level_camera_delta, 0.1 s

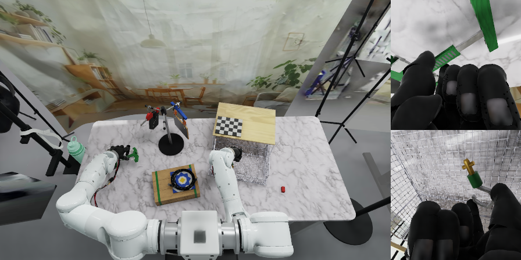R 174 1189 592, -22 97 12, -80 -10 -59, 31, tips -1 -122 194, 17 -153 191, 11 -119 114, 15 -111 103, 21 -115 96. L -446 1218 630, 34 94 -4, -29 14 95, 18, tips -24 142 198, -17 157 198, -11 118 119, -7 115 105, 2 117 92. Camera 1290, -2 83 56, 100 3 0

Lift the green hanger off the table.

R498490496504493508487t500500500i500500500 L521487497497503490482t500500500i500500500
